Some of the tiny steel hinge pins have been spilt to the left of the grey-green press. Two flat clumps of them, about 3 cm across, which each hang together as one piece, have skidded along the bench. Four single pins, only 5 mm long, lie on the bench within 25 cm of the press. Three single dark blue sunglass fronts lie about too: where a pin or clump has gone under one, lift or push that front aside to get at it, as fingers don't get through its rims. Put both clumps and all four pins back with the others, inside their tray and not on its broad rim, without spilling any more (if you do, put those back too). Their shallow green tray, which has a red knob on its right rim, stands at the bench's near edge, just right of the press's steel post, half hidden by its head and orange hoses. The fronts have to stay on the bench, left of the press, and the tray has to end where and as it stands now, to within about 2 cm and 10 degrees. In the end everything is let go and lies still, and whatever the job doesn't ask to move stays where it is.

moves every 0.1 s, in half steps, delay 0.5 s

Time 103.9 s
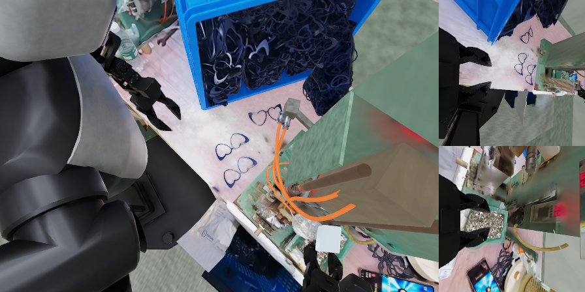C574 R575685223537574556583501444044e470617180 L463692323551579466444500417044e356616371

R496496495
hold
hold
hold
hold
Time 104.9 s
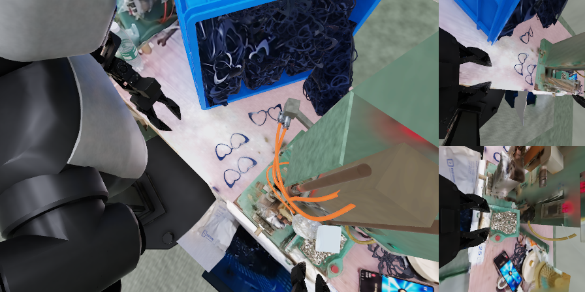C574 R567683213538580547578501437044e460613177 L463692323551579466444500417044e356616371

hold
hold
hold
hold
hold
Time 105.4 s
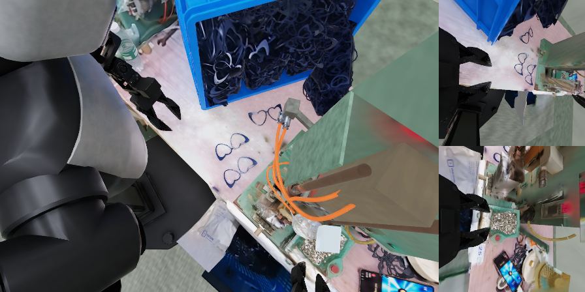C574 R567682213537580548578501437044e460613177 L463692323551579466444500417044e356616371

done
